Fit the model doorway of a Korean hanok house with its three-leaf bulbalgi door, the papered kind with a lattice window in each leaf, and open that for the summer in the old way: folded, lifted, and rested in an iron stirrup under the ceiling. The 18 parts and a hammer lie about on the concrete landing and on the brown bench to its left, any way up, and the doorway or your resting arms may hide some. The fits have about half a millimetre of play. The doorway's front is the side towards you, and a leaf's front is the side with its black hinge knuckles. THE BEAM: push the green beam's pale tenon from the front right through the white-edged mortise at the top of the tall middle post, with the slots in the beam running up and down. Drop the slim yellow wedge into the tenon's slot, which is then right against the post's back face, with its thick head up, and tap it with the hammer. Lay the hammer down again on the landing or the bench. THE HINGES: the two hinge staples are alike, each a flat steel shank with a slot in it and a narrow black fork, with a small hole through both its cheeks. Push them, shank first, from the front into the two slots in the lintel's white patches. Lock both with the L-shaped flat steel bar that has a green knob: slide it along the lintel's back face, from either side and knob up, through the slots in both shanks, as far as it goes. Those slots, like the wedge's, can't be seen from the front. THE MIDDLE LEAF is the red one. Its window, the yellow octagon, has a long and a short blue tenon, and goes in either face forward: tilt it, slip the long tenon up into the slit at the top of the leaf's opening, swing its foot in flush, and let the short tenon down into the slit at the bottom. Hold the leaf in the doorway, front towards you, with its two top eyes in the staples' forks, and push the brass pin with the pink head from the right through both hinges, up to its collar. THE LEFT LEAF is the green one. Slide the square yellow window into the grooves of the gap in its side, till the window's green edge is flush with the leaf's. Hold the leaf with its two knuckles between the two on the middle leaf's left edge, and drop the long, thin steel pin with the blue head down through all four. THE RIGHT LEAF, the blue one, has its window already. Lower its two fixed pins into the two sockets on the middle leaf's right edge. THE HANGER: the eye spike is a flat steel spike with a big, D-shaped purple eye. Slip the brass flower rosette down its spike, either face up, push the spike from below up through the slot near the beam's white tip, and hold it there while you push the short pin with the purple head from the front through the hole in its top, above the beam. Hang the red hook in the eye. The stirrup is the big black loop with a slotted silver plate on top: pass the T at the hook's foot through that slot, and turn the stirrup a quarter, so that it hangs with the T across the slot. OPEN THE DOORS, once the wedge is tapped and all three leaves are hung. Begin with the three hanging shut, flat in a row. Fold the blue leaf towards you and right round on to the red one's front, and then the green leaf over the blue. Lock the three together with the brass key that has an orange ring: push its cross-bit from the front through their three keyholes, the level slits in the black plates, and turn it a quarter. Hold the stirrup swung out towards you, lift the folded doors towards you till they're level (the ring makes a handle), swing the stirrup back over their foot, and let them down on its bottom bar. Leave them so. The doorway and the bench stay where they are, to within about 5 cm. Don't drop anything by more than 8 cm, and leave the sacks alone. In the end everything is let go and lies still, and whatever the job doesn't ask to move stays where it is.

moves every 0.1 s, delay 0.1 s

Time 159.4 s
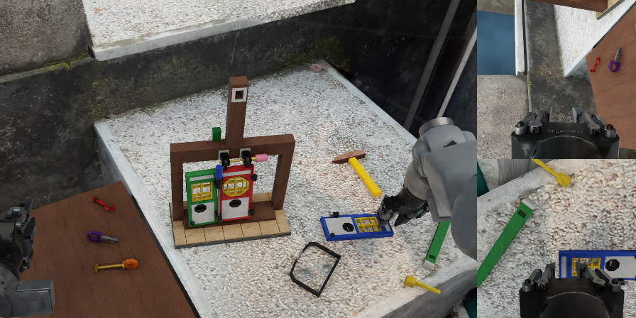C543 R595713431498596527401502486034e581596333 L422672396493533594503594467036e406566286

R498507501
R498505501e491503504
R498502501e491502503
hold
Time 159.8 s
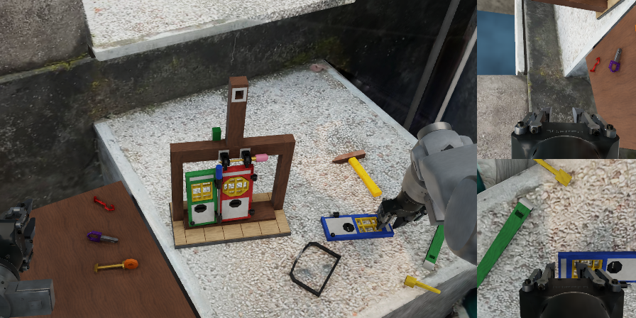C543 R595715431498596527401502486034e579598334 L422672396493533594503594467036e406566286

R499501500500500500465
R498501500500500500465
R499501500500500500473
R498501500499500500473
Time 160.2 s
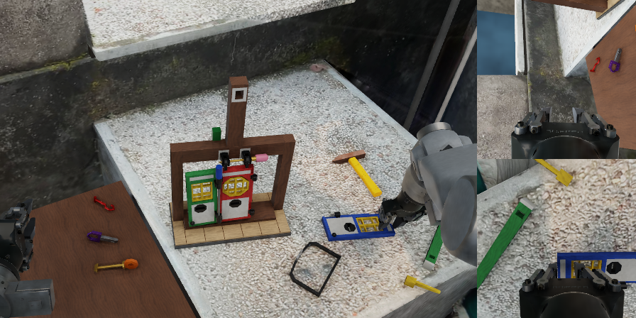C543 R595715431498596527401502486028e579598334 L422672396493533594503594467036e406566286

R498501499499500500473
hold
R498501500
R498501500
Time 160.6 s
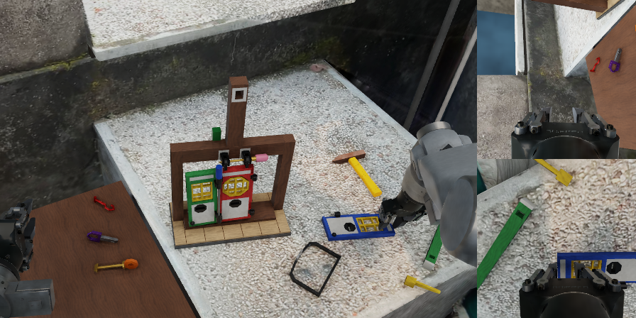C543 R595715431498596526401502486028e578598334 L422672396493533594503594467036e406566286

R498501500
R498501499
R498501499
R498501499
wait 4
R500492499
R500483499
R498471502503498498490
R496465502505496497490
R486468501511490493490
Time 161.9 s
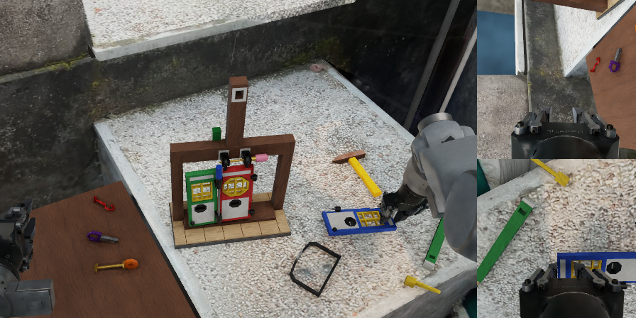C543 R593708431499596528401504485028e577593332 L422672396493533594503594467036e406566286

R480472500517485489490
R471476493518482487490
R471476491518481486490
R469474491519480485490e504471471
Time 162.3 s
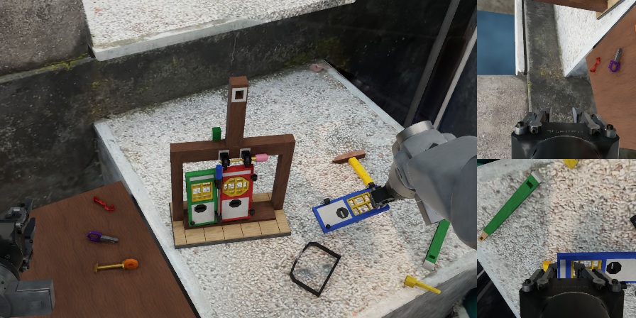C543 R585696433507586551410527467028e572578322 L422672396493533594503594467036e406566286

R469473492521480485490e512477474
R463472493522479487490
R463473491521478485490
R464476492522478484490e498495494
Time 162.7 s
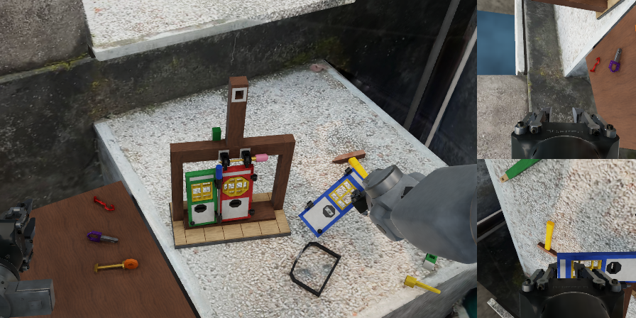C543 R572683432505563578433560457028e571569314 L422672396493533594503594467036e406566286

R466480493522479484490e505502502
R465489492519481488490
R465495493517483489490
R468499495516484488490e498518519
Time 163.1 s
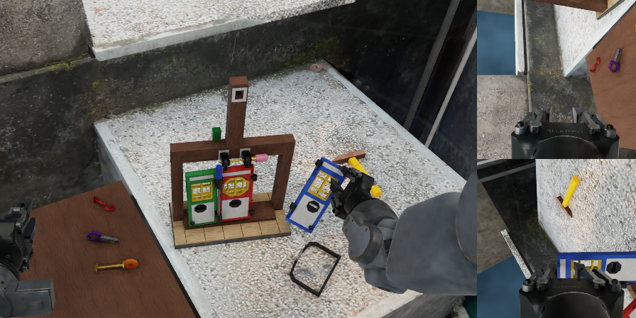C543 R557674430491535593462585464028e568570316 L422672396493533594503594467036e406566286

R467500495517484487490e507522521
R467498496518484488490
R464500496518482488490
R469499498516485488490e505524519
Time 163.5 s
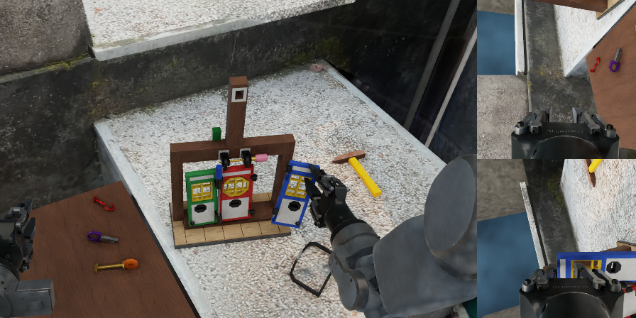C543 R542673428472514595488598482028e566578324 L422672396493533594503594467036e406566286

R476499500514488489490e517520514
R484494501510491495490
R489497502506494497490
R496497502504498498490e513506502
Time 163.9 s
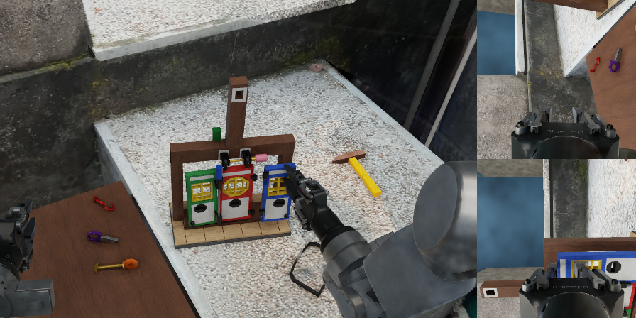C543 R532673428457503590503600498028e567585329 L422672396493533594503594467036e406566286

Re514503500
R501497501
R499498501
hold
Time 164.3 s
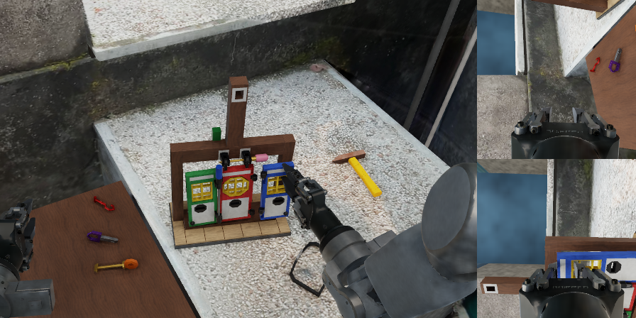C543 R532673428457502590505600500028e570586330 L422672396493533594503594467036e406566286

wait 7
R499500501
R497501503
R496502503500500501490e522506500
R497501503e528508499
R500499504
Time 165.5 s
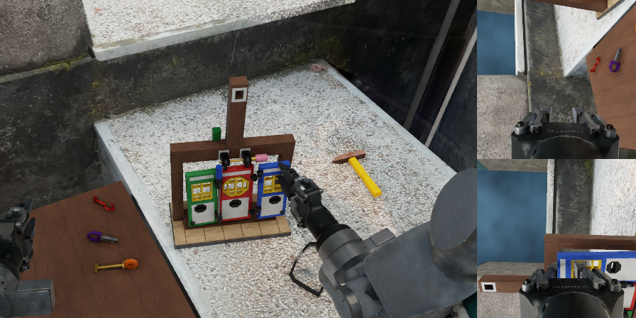C543 R530673429456502590505600501028e574588330 L422672396493533594503594467036e406566286

R496499504
R495501503500500501490
R497501502e512506500
R496501502e514506500
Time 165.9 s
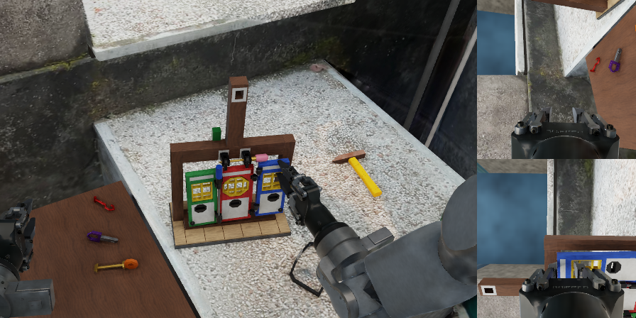C543 R529673430456501590503600501028e577589330 L422672396493533594503594467036e406566286

R497500503
R496500502
R498503501
R499504500
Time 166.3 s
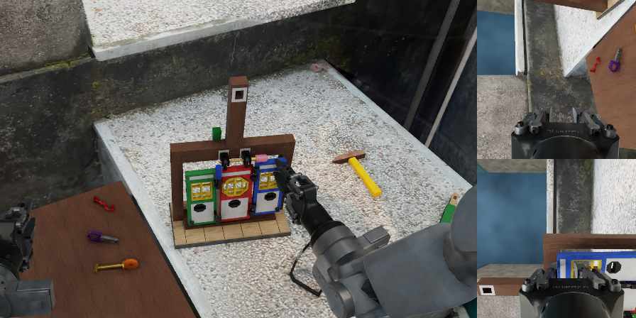C543 R528673431457501590503600501028e581591330 L422672396493533594503594467036e406566286

R499506500e508506501
R500507500e509507501
R502505500
R500505500
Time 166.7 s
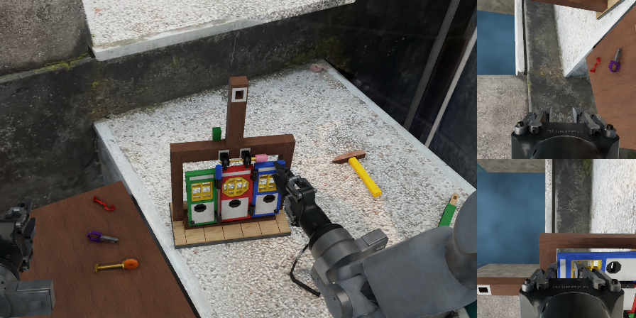C543 R528675431456501590503600501028e582593331 L422672396493533594503594467036e406566286

R500503500
R500502500
hold
hold
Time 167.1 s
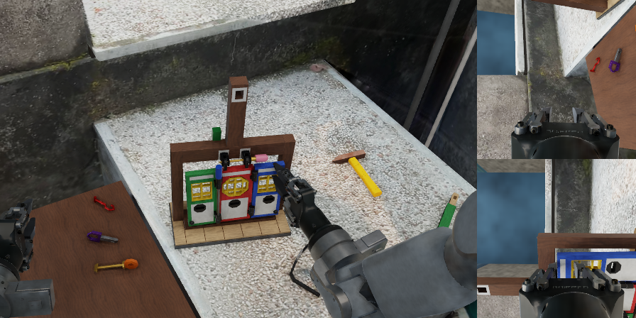C543 R528676431456500590503600501028e582594331 L422672396493533594503594467036e406566286

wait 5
R500500500
hold
hold
hold
R500500500500500500514
R500500500500500500508
R500499500500500500507
hold
hold
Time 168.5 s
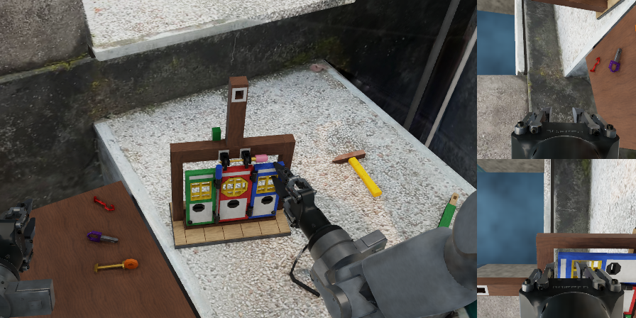C543 R528676431457501590503600500035e583594331 L422672396493533594503594467036e406566286

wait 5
R503500492
R506500484
R510502474
R514502469499501501500
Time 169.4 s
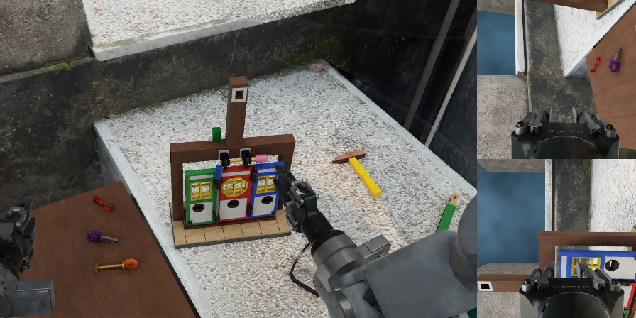C543 R529676427456500590503600501035e584593330 L422672396493533594503594467036e406566286

R523507479494506507500
R530510491490511512500e530503489
R542514500486517518500e538508487
R551517504483521524500
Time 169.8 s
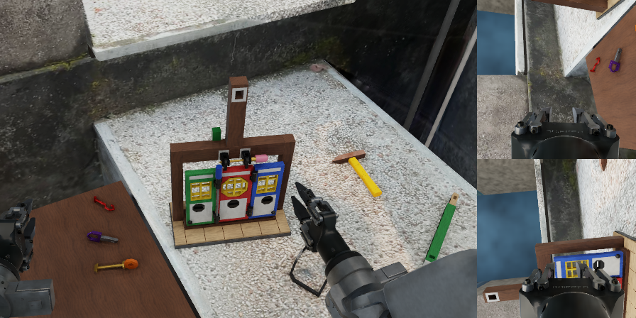C543 R540679420468505595490599492035e593593325 L422672396493533594503594467036e406566286

R555518505484523527500
R555517505486524527500
R555519505488524528500
R556519505490525528500
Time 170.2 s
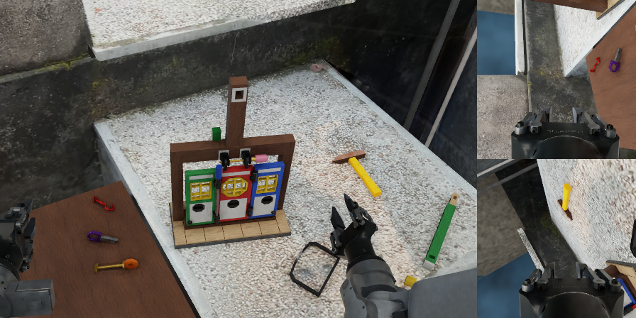C543 R564687422497519598449584482035e608598318 L422672396493533594503594467036e406566286

R559519507493526528500
R558517508496526529500
R560520507498526529500
R561519507500526529500
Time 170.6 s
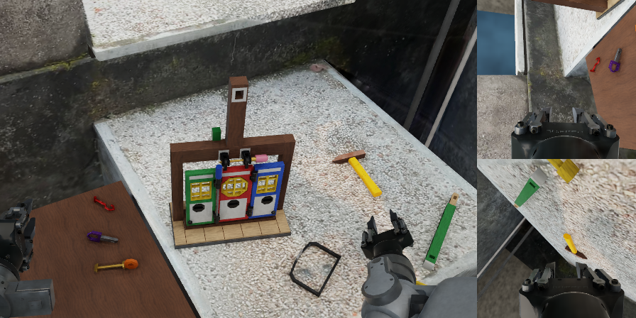C543 R588695424523533592415553502035e619607312 L422672396493533594503594467036e406566286

R561519507503526527500
R561518509505526526500
R552517507505521521500
R545512506506518515500
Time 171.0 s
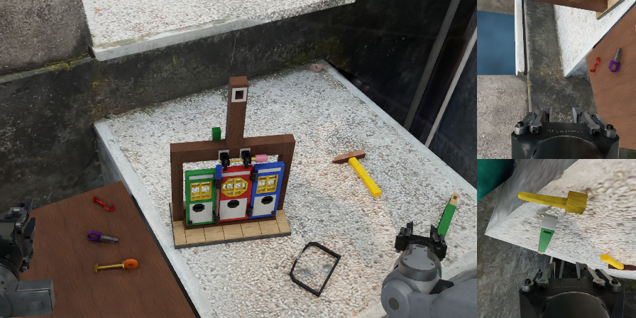C543 R613703425540541582409516537035e626617308 L422672396493533594503594467036e406566286

R530508504505512510500
R519505503503507506500
R510502501501503503500
R504500501
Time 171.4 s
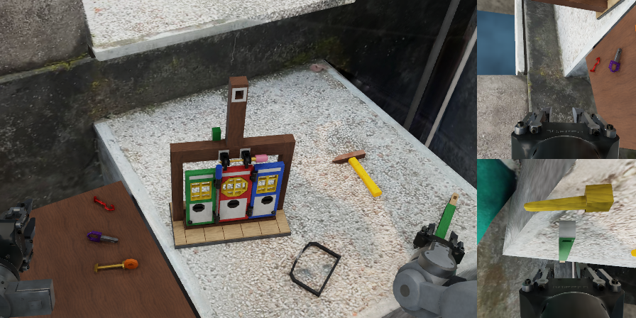C543 R624706426547542578414502551035e628621307 L422672396493533594503594467036e406566286

hold
hold
hold
hold
hold
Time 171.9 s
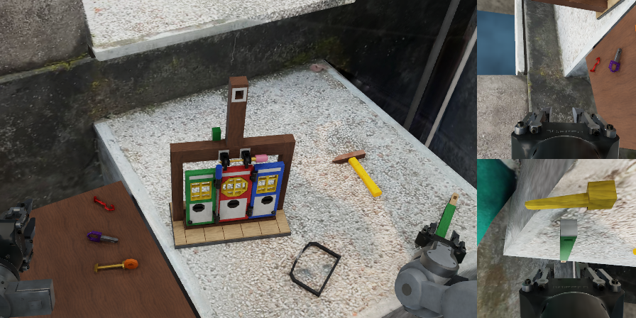C543 R624706427547542578414502551035e628622307 L422672396493533594503594467036e406566286

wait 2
R501505502
R503509504
R504512507499501501500
R503512509
R503510509
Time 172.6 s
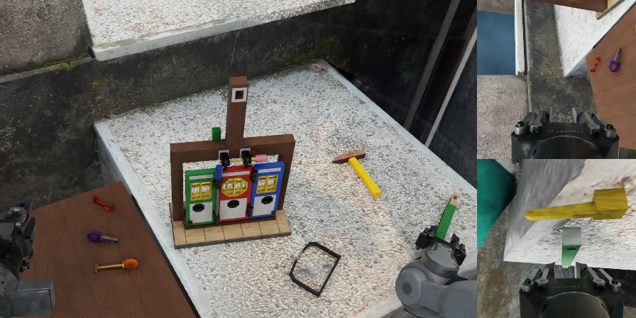C543 R626710428547543577415501552035e627623308 L422672396493533594503594467036e406566286

R504510507
R503507507
R501505506
R500503504e501508500
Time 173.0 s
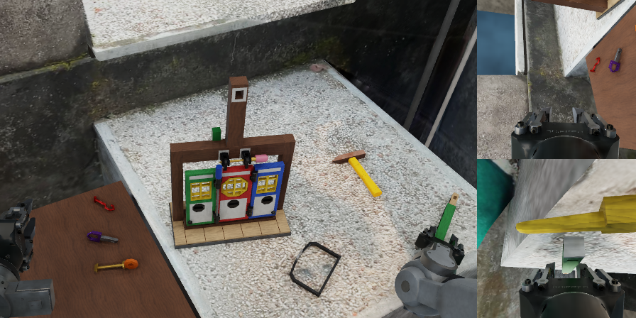C543 R628713431547543577415501552035e626625311 L422672396493533594503594467036e406566286

R500503503e502508499
R501502501
hold
R500499501500500500465
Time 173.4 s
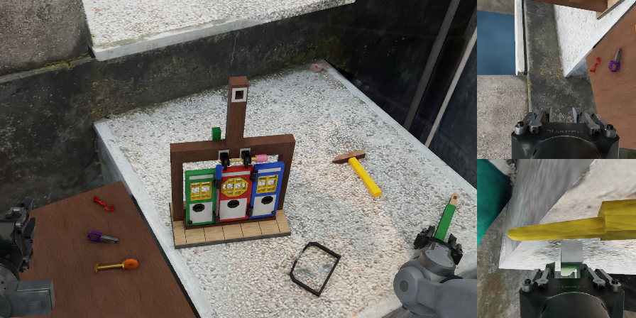C543 R628715432547543577415501552035e626627311 L422672396493533594503594467036e406566286

R500499500500500500465
R500499500500500500476
R500499500500500500481
R500500500500500500481
